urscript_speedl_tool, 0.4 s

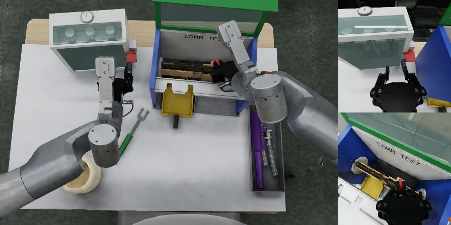R 131 864 317, -26 78 57, 91 1 41, 7. L -137 875 302, 0 54 84, 100 0 0, 37. Camera 1036, 0 98 22, 100 0 0

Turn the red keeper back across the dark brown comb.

speedl(in_tool([0.002, -0.009, 0.001, -0.43, 0.10, 0.50]), a=5) # right
rq_move(246) # right
speedl(in_tool([0.000, 0.000, 0.000, 0.00, 0.00, 0.00]), a=5) # left
rq_move(118) # left
